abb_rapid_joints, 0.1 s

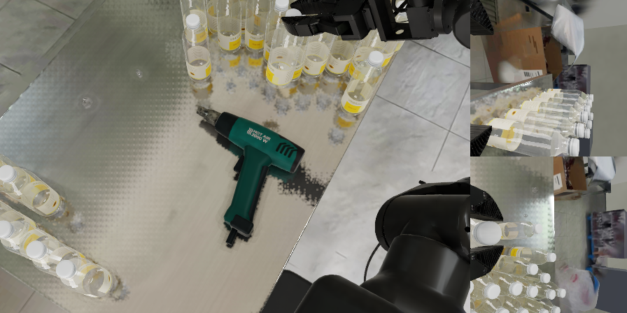R joints 55 -52 -95 -127 -95 67 -1, 356 -523 343, 84 2 -54, 1 -100 -2, 32. L joints 45 12 5 -147 12 22 -2, 373 220 129, 95 -15 -27, -16 -99 1, 105. Camera 166 24 1007, 19 -33 -92, -86 -50 0
T_ROB_R: MoveAbsJ [54.8,-52.3,-95.0,-127.2,-95.4,67.0,-0.7], vmax, fine, tool0;
T_ROB_R: g_MoveTo 31.7;
T_ROB_L: MoveAbsJ [44.8,11.9,5.4,-146.9,11.6,22.4,-1.8], vmax, fine, tool0;
T_ROB_L: g_MoveTo 105.2;

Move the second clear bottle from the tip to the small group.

T_ROB_R: MoveAbsJ [54.2,-61.8,-89.0,-125.1,-98.1,59.7,-1.4], vmax, fine, tool0;
T_ROB_R: g_MoveTo 19.9;
